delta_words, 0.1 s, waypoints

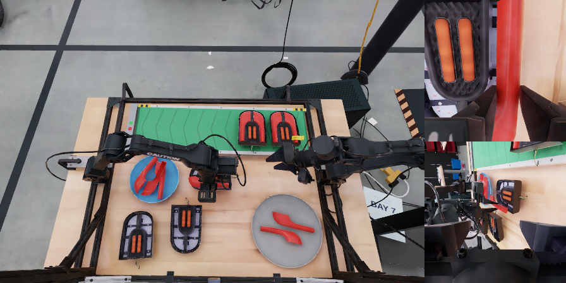R 207 831 293, -87 50 1, 50 87 -2, 79. L -9 953 253, 11 99 -9, -4 -9 -100, 19. Camera 1034, 0 91 41, 100 0 0

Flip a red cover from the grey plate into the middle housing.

R left 1 away 1 tipaway 0 open 1 L right 3 down 12 away 4 tipaway 2 ccw 1 close 5
